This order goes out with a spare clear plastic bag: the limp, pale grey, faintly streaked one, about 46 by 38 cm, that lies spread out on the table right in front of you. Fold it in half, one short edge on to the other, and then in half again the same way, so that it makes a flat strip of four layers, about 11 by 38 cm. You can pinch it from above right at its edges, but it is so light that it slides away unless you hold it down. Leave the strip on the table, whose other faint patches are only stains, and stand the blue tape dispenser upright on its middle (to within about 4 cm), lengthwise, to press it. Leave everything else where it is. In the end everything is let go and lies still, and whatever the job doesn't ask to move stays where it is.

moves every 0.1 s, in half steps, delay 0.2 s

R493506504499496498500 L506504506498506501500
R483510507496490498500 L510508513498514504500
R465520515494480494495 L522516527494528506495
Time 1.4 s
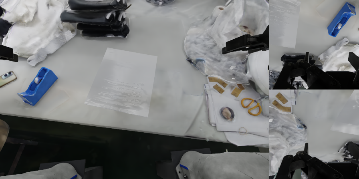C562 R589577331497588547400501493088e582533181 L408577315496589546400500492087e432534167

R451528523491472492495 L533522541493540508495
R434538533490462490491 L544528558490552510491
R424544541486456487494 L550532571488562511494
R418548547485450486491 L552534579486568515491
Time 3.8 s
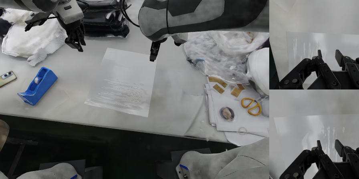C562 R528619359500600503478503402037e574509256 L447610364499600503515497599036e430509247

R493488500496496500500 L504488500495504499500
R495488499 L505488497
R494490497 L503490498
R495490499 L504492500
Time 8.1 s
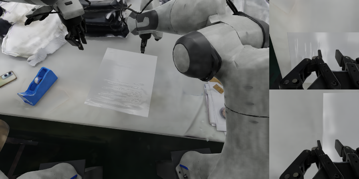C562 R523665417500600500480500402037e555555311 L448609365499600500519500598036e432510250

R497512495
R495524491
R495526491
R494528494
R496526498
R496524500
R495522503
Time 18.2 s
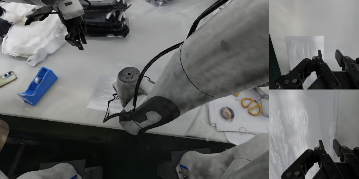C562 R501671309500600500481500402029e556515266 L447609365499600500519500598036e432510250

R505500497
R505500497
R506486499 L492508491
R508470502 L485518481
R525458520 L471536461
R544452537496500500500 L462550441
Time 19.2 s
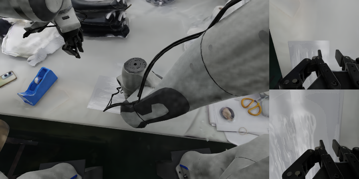C562 R507664315500600499480499402021e561513263 L441618358497600499519501598036e429509247

R564508643473496506488 L485608377
R543524651473496506495 L495610378
R518540637475496505495 L517608384
R504550624476496507500 L534608391
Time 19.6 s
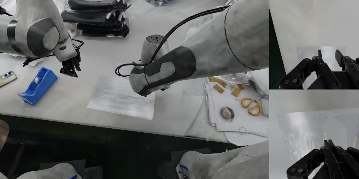C562 R523660335498599488479488403003e565514270 L437638339498600499519501598036e426508241

R493552596480496505500 L559600406
R490546575484496504500 L578594419
R489536550489498504500 L583580439
R490526531491498505499 L580572454
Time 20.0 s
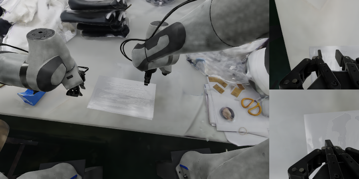C562 R525664348497598481480481404001e564519280 L442652325499600500520500598036e426508240

R493520520493498504499 L561556474
R496516514495498503499 L545542486
R498516513495498503499 L526528497
R499516510495498503499 L513516502
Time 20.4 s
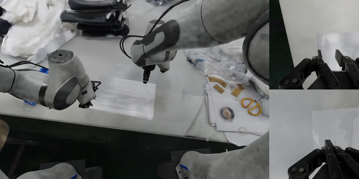C562 R524666351497598479480479404001e563522285 L453661317499600501521500598036e431509244

R499516510495498503499 L506508506
R501512509 L504506507
R500508507 L506504506
R499502503 L506504506
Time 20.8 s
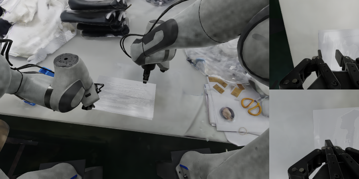C562 R524667352496597477481477405001e562523286 L455664316499600501521500598036e433509246

L504504507
R499496498 L502504508
R501496497 L500504507
R500496496 L499502505
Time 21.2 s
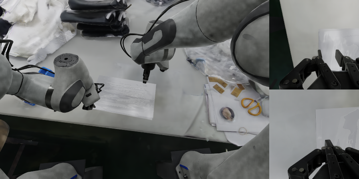C562 R524668353495597476481476405001e562525288 L455664316499600500519500598036e433509247

R500496496 L498502504
R500496496
R500496496
R500496496
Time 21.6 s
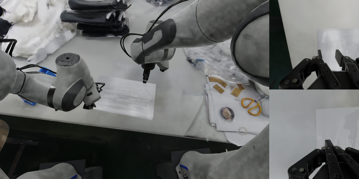C562 R524668353495597476481476405001e562525288 L456664317499600500519500598036e434510248

R500496496
R500496496
R500496496
R511496487500498500499 L508500491
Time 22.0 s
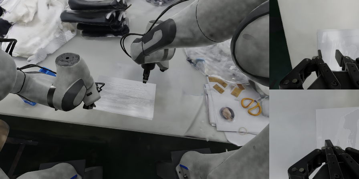C562 R524668353495597476481476405001e562525288 L455664317499600500519500598036e434510248

R522496478500494500499 L517502481502496499500
R527506475 L526512473
R527514478 L528522468500494500500
R526520485 L528526468500494500500
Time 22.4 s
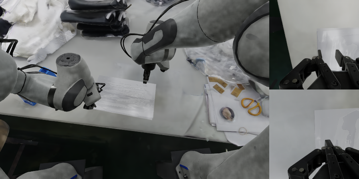C562 R525668352496597476483475405001e562524287 L456664317499600500520500598036e435510248

R519520494 L522524474500494500500
R514520501 L514524480501494502500
R510518506 L508524486
R508520509505500501499 L507524489
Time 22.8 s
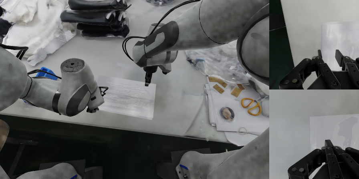C562 R527669348497596474484474405001e563523287 L460667314500600500519500598036e437510249

R508520509505500501499 L507522489
R506522510 L506522490
R506526510 L507522492
R504526511 L505520493
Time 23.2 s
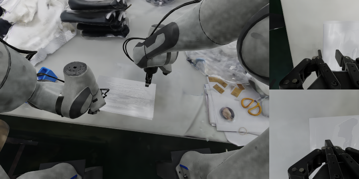C562 R528670348497597474484474405001e563523287 L460670313499600500517500598036e439511251

R504526511 L504514495
R504524511 L504510495
R505522513 L503504498
R503520514 L503502498
